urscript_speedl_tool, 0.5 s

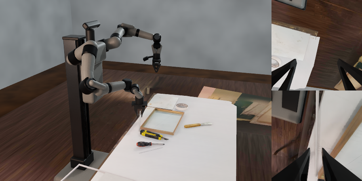R 25 789 1677, 1 100 0, 100 -1 -4, 25. L 168 616 2186, 0 100 0, 6 0 100, 89. Camera 823, 0 34 94, 100 0 0

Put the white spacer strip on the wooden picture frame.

speedl(in_tool([-0.001, 0.002, 0.017, -0.01, -0.01, 0.02]), a=5) # right
rq_move(181) # right
speedl(in_tool([0.000, 0.000, 0.000, 0.00, 0.00, 0.00]), a=5) # left
rq_move(3) # left
